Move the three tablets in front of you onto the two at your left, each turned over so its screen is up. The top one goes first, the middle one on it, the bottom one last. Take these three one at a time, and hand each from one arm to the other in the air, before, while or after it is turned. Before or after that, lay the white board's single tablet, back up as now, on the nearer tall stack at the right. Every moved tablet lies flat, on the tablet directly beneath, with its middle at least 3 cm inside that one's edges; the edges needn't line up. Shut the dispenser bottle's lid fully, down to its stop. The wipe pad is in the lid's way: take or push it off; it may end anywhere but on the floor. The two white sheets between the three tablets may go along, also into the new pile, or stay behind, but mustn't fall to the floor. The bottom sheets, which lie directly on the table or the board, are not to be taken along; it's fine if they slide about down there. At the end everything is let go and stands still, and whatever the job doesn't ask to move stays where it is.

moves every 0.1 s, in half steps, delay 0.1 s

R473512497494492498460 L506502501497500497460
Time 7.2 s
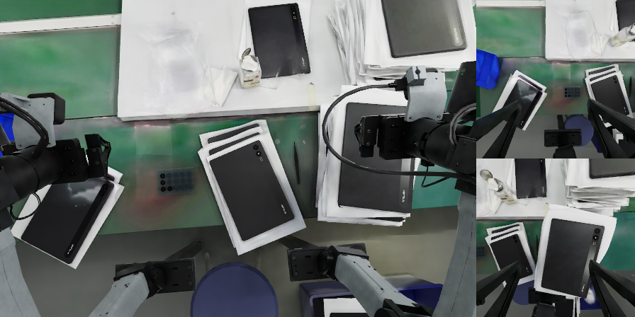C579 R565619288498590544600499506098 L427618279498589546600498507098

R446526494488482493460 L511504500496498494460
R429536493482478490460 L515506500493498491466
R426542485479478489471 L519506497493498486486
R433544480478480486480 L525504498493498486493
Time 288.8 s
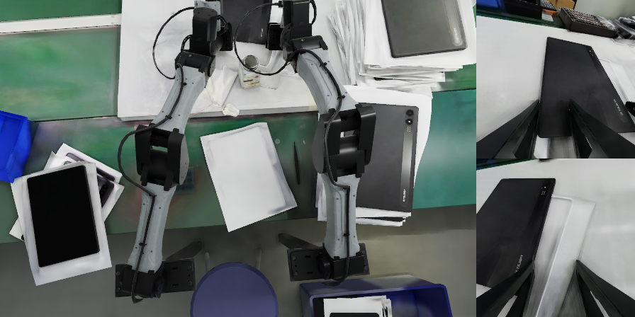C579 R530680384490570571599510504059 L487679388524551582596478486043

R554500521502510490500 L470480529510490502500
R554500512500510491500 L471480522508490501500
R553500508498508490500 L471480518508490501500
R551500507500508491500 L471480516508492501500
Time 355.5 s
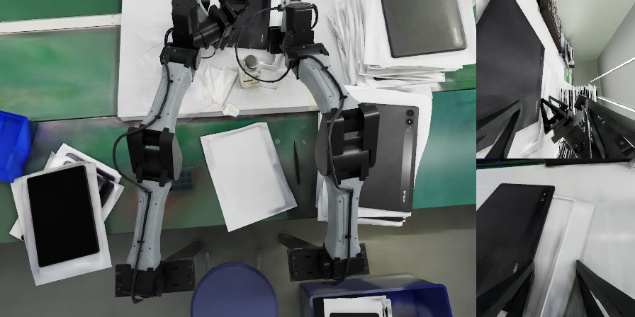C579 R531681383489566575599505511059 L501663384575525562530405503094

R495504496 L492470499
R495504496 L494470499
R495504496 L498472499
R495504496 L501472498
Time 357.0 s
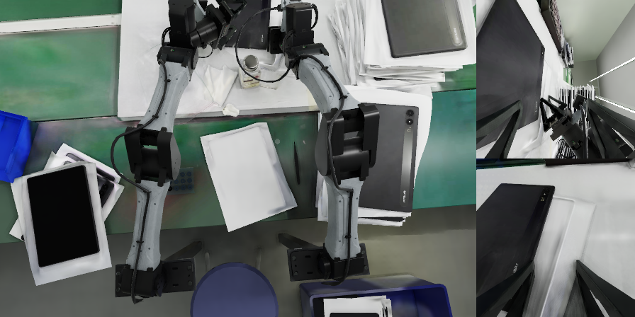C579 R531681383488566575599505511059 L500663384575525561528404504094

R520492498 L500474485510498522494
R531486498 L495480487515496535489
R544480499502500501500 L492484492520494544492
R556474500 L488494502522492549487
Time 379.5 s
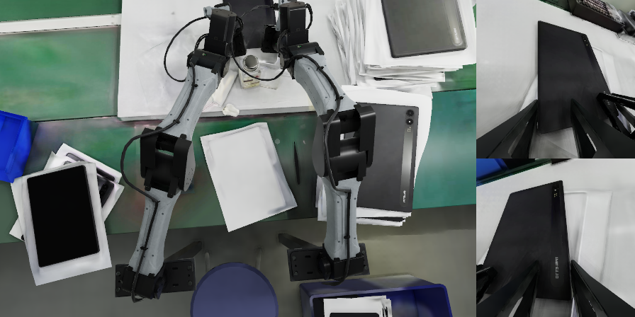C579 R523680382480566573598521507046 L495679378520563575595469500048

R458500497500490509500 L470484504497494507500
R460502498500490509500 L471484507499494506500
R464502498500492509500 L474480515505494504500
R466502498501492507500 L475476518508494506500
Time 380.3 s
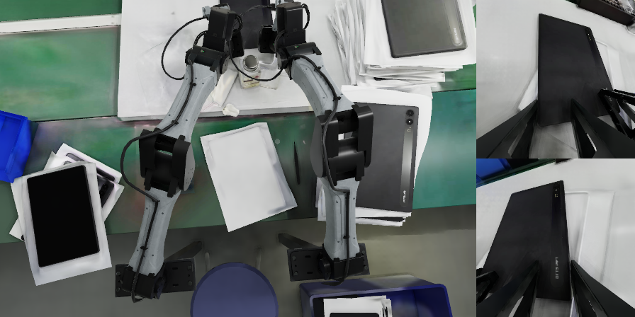C579 R521680382479566572597522509046 L493679376517568571596473503048

R470502498501492507500 L480474522511494500500
R472502499501492507500 L480474522511494500500
R472502499501492507500 L480474522511494500500
R472502499501492507500 L480474522511494500500
R474502500499494506500 L480474520511496500500
R477502499500494504500 L485476520511496500500
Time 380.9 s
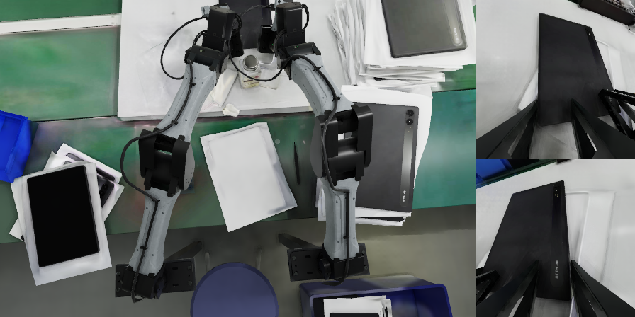C579 R520680382478565572597523509046 L492679376516569571596473503048

R483502499500494504500 L490476518511496500500
R487502501 L495476517511498500500
R489502500 L497476516511498500500
R491502500 L500476515511500500500
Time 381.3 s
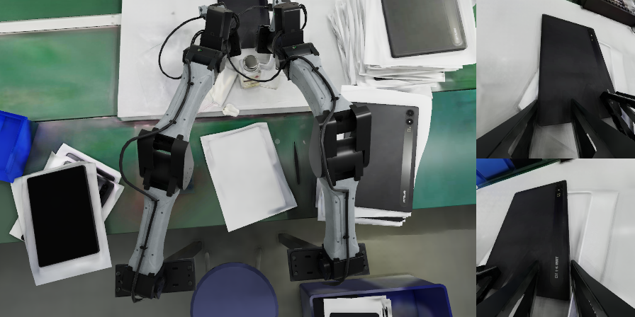C579 R519680382476565572597524511046 L490679377515569571596474505048

R491502500 L500476515511500500500
R491502500 L500476515511500500500
R491502500 L500474515511500500500
R491502500 L500474515512500498500
R491502500 L500474515512500498500
R491502500 L500476515512500498500
R491502500 L500476515511500500500
R491502500 L500476515512500498500
R491502500 L500476515512500498500
R493502501 L500476515512500498500
R494502499 L503476514512500498500
R496502500 L503476514512500498500
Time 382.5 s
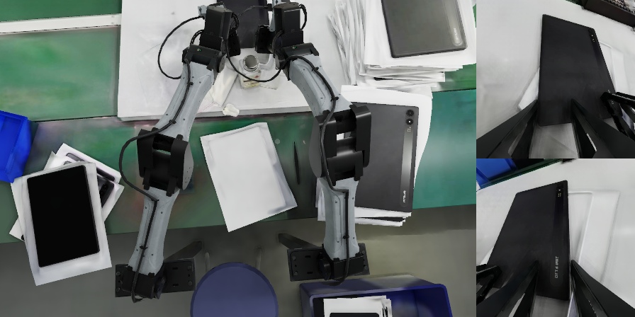C579 R518679382475565572596524512046 L490679377515569571597474505048

R496502500 L505476513510500498500
R496502500 L505476513510500498500
R497502501 L505476513510500498500
R496504500 L505476513510500498500
R496502500 L505476513510500498500
R506502502 L507484514509500500500
R515502505 L509492515509498500500
R525502507 L511500516508496501500
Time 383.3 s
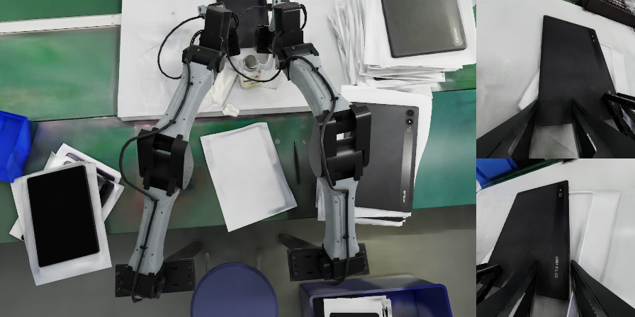C579 R518679382474564572596525512046 L489679378513568572597475506048

R536502507 L514508513508496501500
R536502507 L516508509506498501500
R543502508498504495500 L517514505
R550502511499506493500 L520518504503500499500
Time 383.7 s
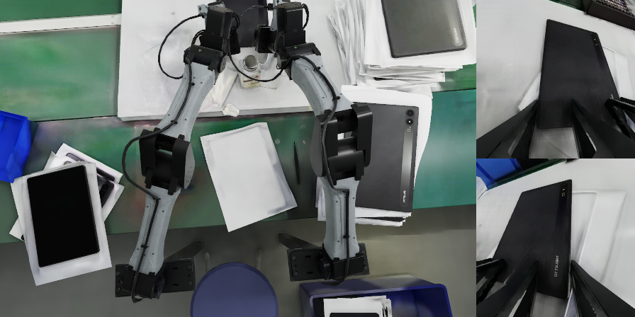C579 R517679382470564571595528515046 L489679379511567574597477507048

R554502510499508493500 L520522504503498499500
R555502509499508493500 L521522502
R553502508500510491500 L522528501
R553504508500510491500 L522534499498500499500
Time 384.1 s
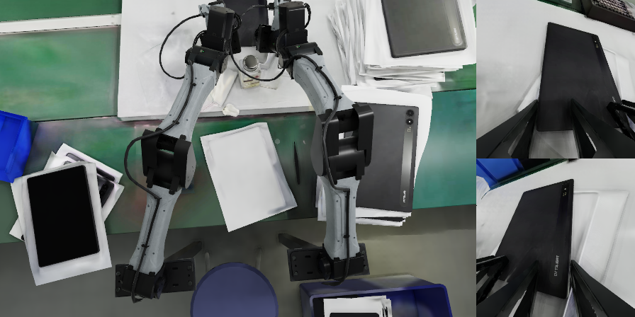C579 R518679382468563571594529517046 L489679380509565575597477508048

R552504510498512490500 L523538497
R552504510498512490500 L522538494
R552504510498512490500 L523538492
R551504507498512490500 L522538490494502498500
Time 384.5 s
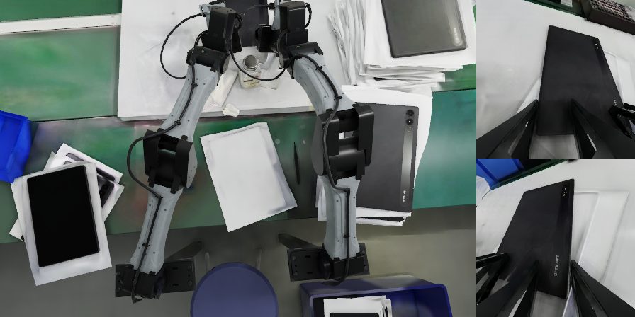C579 R518679382468563571594529517046 L489679381508564577597478509048

R551504507498512490500 L523538488494502498500
R550504506500512491500 L523538488492502499500
R550504506500512491500 L522538485492502499500
R550504506498512490500 L520538485490502498500
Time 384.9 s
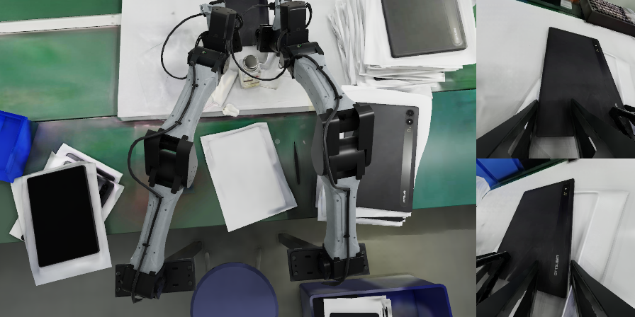C579 R518679382468563570594529517046 L489679382507563578597478509048

R548504505500512491500 L520538485490504498500
R550504506500512491500 L520538485490504498500
R548504505500512491500 L520538485490502498500
R550504506498512490500 L520538485490504498500
R550504506498512490500 L520538485490504498500
R548504505500512491500 L520538485490502498500
R550504506500512491500 L520538485490502498500
R550504506500512491500 L520538485490504498500
R548504505498512490500 L520538485490504498500
R548504505498512490500 L520538485490502498500
R550504506500512491500 L520538485490502498500
R550504506500512491500 L520538485490504498500
R548504505500512491500 L520538485490504498500
R550504506498512490500 L520538485490502498500
R550504506498512490500 L520538485490504498500
R548504505498512490500 L520538485490502498500
R548504505500512491500 L520538485490502498500
R548504505500512491500 L520538485490504498500
R550504506498512490500 L520538485490502498500
R550504506498512490500 L520538485490504498500
R548504505500512491500 L520538485490504498500
R548504505500512491500 L520538485490504498500
R548504505498512490500 L520538485490502498500
R550504506498512490500 L520538485490502498500
R550504506500512491500 L520538485490504498500
R548504505500512491500 L520538485490504498500
R550504506498512490500 L520538485490504498500
R548504505498512490500 L520538485490504498500
R548504505500512491500 L520538485490502498500
R548504505498512490500 L520538485490504498500
R550504506498512490500 L520538485490504498500
R548504505500512491500 L520538485490502498500
R548504505500512491500 L520538485490502498500
R548504505500512491500 L520538485490504498500
R548508505498512490500 L529536482491502496500
R549514504498512490500 L538536482491502496500
R541518500500510491500 L547534481492500494500
R539524500500510491500 L554534480492500494500
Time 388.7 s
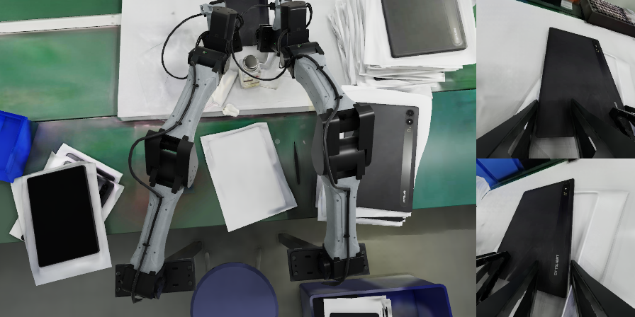C579 R518679382468563571594529517046 L490679382507562578597478510048

R538522497498510490500 L558532477492502494500
R535522494495510491500 L557532474490504493500
R530522491493510491500 L557532474490504493500
R531522489491510492500 L561532474491506492500
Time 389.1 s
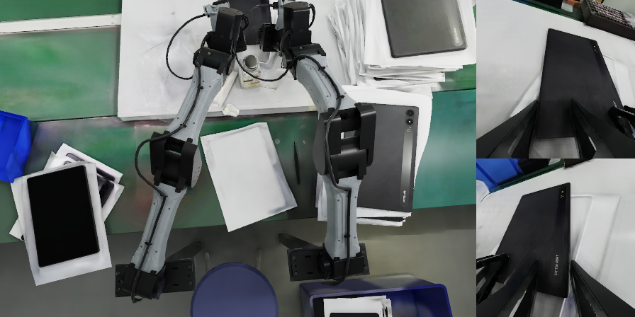C579 R520679384469561573594528517046 L492679382505561579596477512048

R529522489491508492500 L564530473491506492500
R527522488491508492500 L568530473491508492500
R525524487490508493500 L568530475491508492500
R521522487490508493500 L564530473491510492500
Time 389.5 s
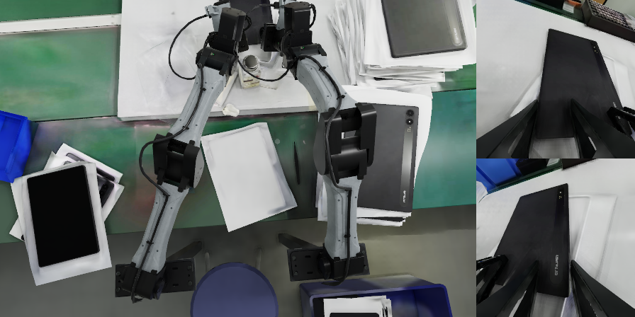C579 R521679384470561574595527516046 L493679382503561579596476515048

R519522486490506493500 L561530474488510493500
R517522486490506493500 L561530474488512493500
R517522486490506493500 L559530473488512493500
R517522486490506493500 L559530473488512493500
R517522486490506493500 L559530473488512493500
R517522486490506493500 L559530473490512493500
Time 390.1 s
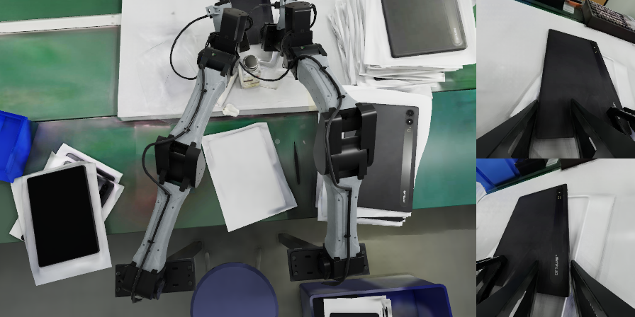C579 R522679384471561574595527516046 L493679382503561579596476515048

R517522486490506493500 L559530473490512493500
R515522485489506495500 L559530475490512493500
R515522485489504495500 L559530475490512493500
R513520486491504496500 L556532476490512493500
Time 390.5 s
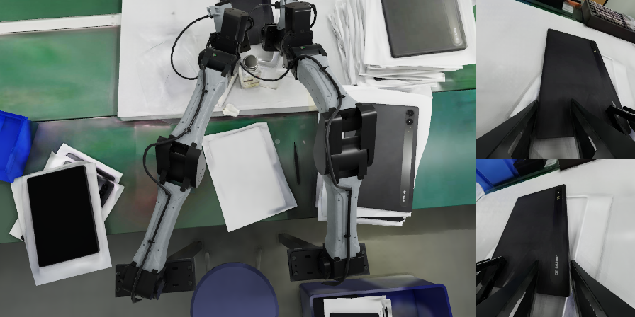C579 R522679384472561574595526515046 L494679382503561579596476515048

R511518485491504496500 L554530476490512493500
R511518485491502496500 L554530476490512493500
R510518487490502498500 L554530476490512493500
R510518487490502498500 L553530477490512493500
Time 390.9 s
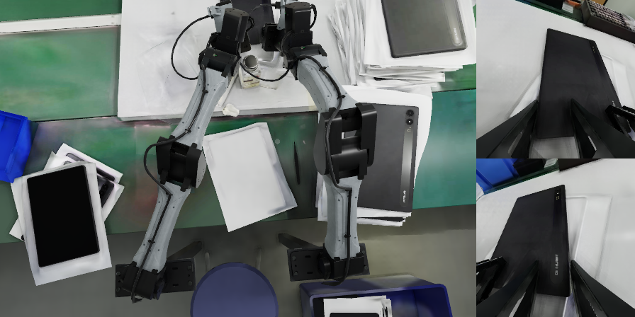C579 R523679384472561575596526515046 L494679382503561579596476515048

R506516487491500500500 L553530473490512493500
R502514490489498504500 L550530469490512493500
R498512490488496508500 L551530468490510493500
R492510492489494510500 L550532465490510493500
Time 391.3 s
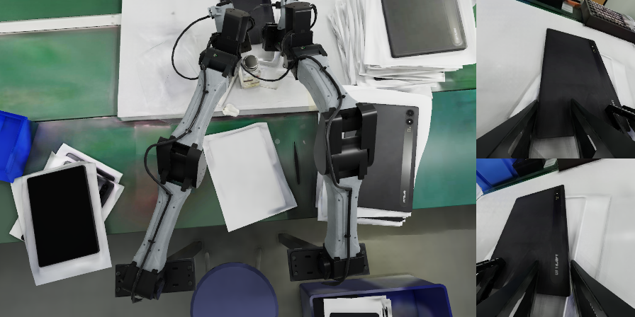C579 R523679384473561574596526514046 L494679382503561579596476515048

R487508494488492512500 L547530466490512493500
R482508497489490515500 L546528470490512493500
R479508498492492514500 L543530471487512494500
R479508498494492513500 L543532471485512494500
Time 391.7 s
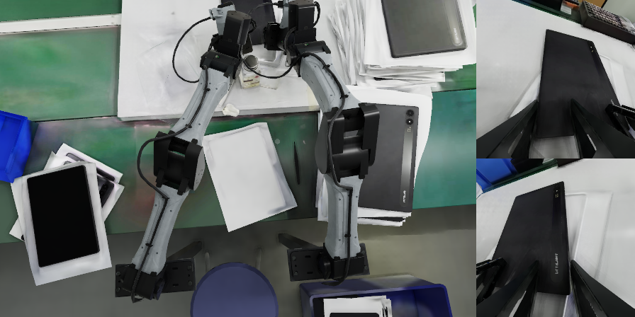C579 R524679384471563572595528514046 L495679381504559580596475514048

R477508497495494511500 L543532471485512495500
R477508497495494511500 L543532471485512495500
R477508497495494511500 L543530471487510494500
R477508497495494511500 L541530472487510494500
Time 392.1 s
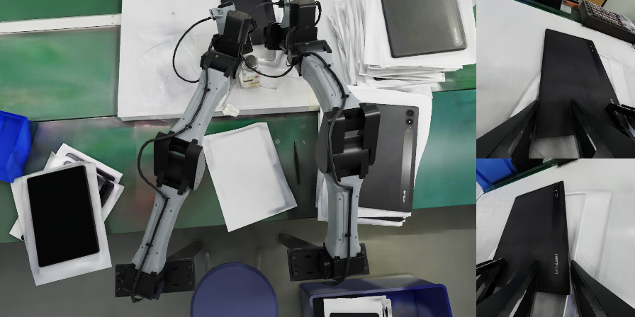C579 R524679384470563571595529514046 L496679381504560580596475514048

R477508497496492509500 L541532472487510494500
R477510497496492509500 L541532472487510494500
R477510497496492509500 L542532473487510494500
R477510497496492509500 L541532472487510494500
R477508497496492509500 L541532472487510494500
R477510497496494509500 L541532472487510494500
R477510497496494509500 L541532472487510494500
R477508497499494508500 L541532472487510494500
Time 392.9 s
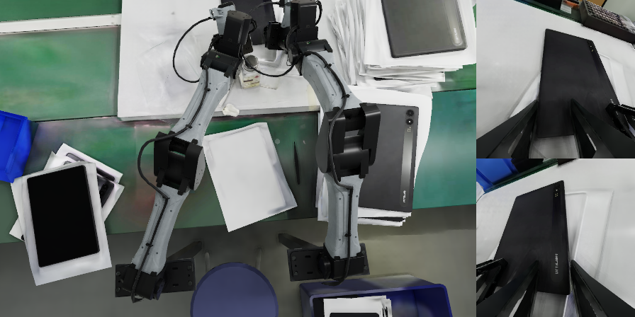C579 R524679384469564571594530514046 L496679381504560580596475514048

R477510497499494508500 L541530472487510494500
R477510497497494507500 L541532472487510494500
R477510497497494507500 L541532472487510494500
R477510497499494508500 L541532472487510494500
R477508497499494508500 L541532472487510494500
R477510497499494508500 L541532472487510494500
R477510497499494508500 L541532472487510494500
R477510497499494508500 L541532472487510494500
R478510495498494510500 L544522473487512484500
R478510495497494512500 L548514475490514474500
R476510494497494512495 L554512476488516462500
R477510492497494512495 L560510476484518452500
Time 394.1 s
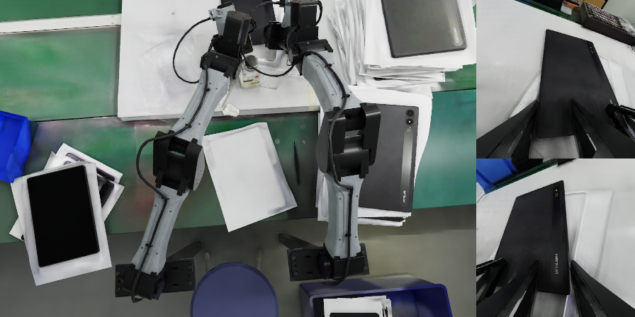C579 R524679384469563571594531514044 L495679381505559581594471515048

R475508492497494512500 L566508478482520446505
R472508490496492514500 L572508479482522442505
R470508489496492514500 L570506478483524445509
R466508488497492512500 L570504478485524448506
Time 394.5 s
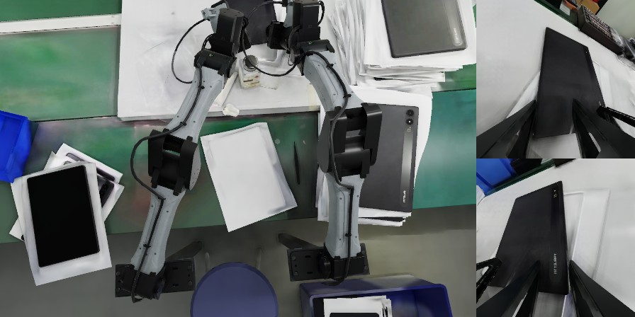C579 R526679384469563571594532513042 L496677382515559580588456515055

R462508488497490512500 L570504478486524452509
R461510485495490511500 L569502477486524452506
R459508484494490513500 L569500477488524453509
R456508485494488513500 L569500477488524453505
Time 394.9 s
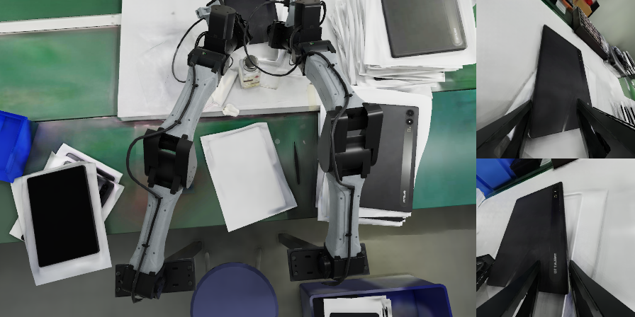C579 R526679385469562572594533512041 L498676383527556578580441514066

R453508484494488513500 L567496477489524454509
R448508484494488513500 L564490478489524454507
R444508482494488513500 L564486478491524455510
R441508481494486513500 L560482476491524455507
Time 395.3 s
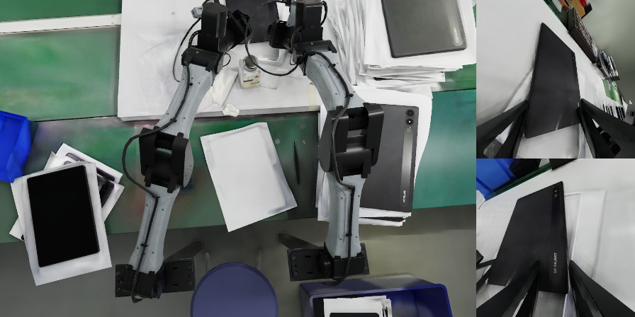C579 R527679385469562572593534511041 L499674384537551577570429513079

R436508481494486513500 L560478476493524456510
R434508480494486513500 L558474477493524456507
R433508480494486513500 L557470474495524456507
R433508480494484513500 L552464477496522459500
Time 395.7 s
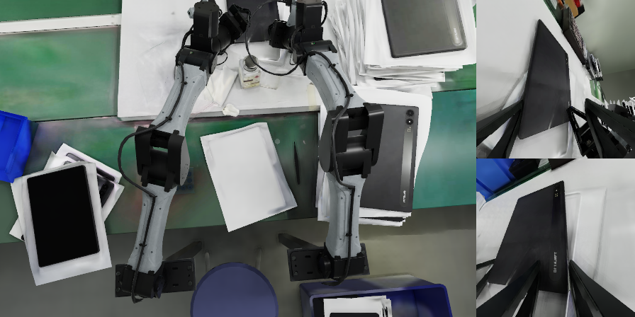C579 R527679385468562572593536510041 L500671385549543576556418511092

R433508480494484513500 L547458477498520460505
R434508480494484513500 L543452477497520462500
R434508480494484513500 L543454477498518469500
R433508480496484514500 L543452477499518473500
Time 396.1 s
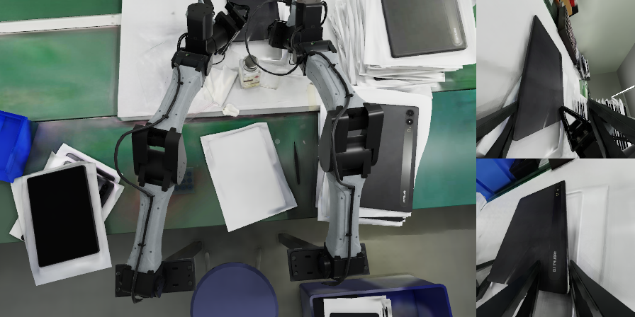C579 R527679385468562572593536510041 L499670386555537575545412510096

R433506480495484515500 L544448478501518477500
R433506480495484515500 L544448478502518479500
R433506480495484515500 L544444478503520477500
R431506479495484515500 L546438480506520476500
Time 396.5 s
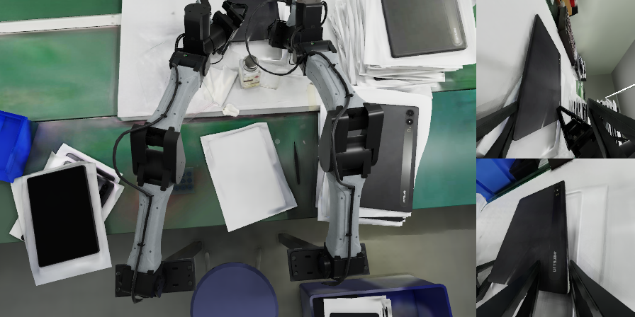C579 R527679385468562572592537509041 L499670386557535574540409512097

R431506479495482515500 L546438480508520477500
R431506479495482515504 L545434482508520477500
R428506480495482517500 L544430484510520476500
R429506478495482515500 L544430484512520477500
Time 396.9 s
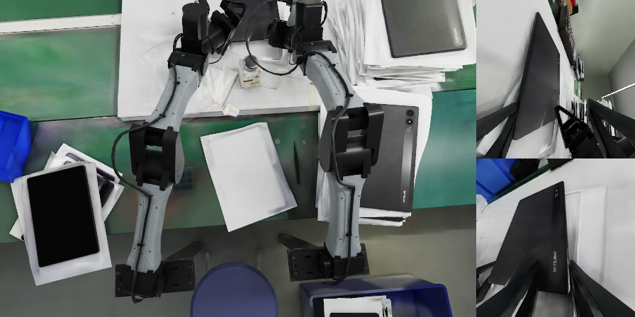C579 R527679385468561572592538509044 L499669386558535573537408514097

R431506479495482515500 L544430484513520480500
R439508480495484511500 L531436494514512487500
R448508484497486507500 L515438500516508489500
R456510485498488506500 L508438506517504492500
